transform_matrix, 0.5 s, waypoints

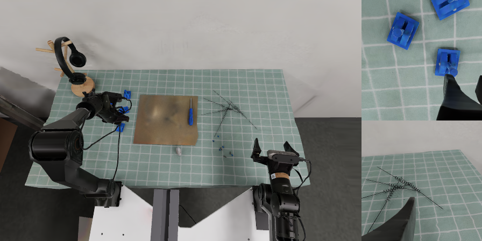R 175 -308 199, 93 -8 -35, -8 -100 0, 100. L 290 312 81, 7 1 -100, -16 -99 -2, 27. Camera -39 16 910, 38 1 -92, 3 -100 0
right matrix: 0.346 -0.081 0.935 0.175 -0.026 -0.997 -0.077 -0.308 0.938 0.003 -0.347 0.199; gripper: 0.100
left matrix: 0.985 -0.156 0.075 0.290 -0.157 -0.987 0.011 0.312 0.072 -0.023 -0.997 0.081; gripper: 0.027

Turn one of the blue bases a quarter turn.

left matrix: 0.989 -0.148 0.005 0.293 -0.148 -0.989 0.002 0.315 0.005 -0.003 -1.000 0.064; gripper: 0.026
